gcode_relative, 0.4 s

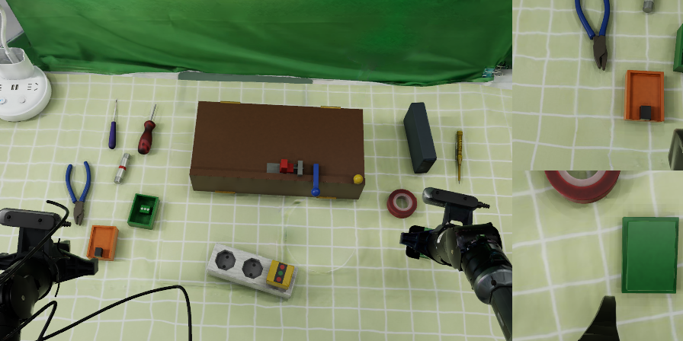R 324 -287 67, 26 -4 -96, -13 -99 0, 64. L 245 330 175, 57 0 -82, 1 -100 1, 0. Camera 11 9 1027, 42 3 -91, 7 -100 0

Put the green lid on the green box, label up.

T1 G91 G1 X3.2 Y-0.5 Z-23.1 A-0.1 B0.2 C-0.6 S65.2
